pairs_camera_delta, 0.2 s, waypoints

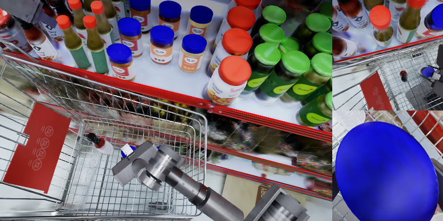R -132 160 813, -31 -3 95, 77 -60 23, 57. L -264 -194 439, 16 1 99, 88 46 -14, 80. Camera 562, 6 -43 -90

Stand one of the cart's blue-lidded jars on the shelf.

R: position x=+1 y=-4 z=-9 rotation rx=+0.0 ry=+0.1 rz=+0.1 grip=-6 | L: position x=+0 y=+0 z=+0 grip=-1
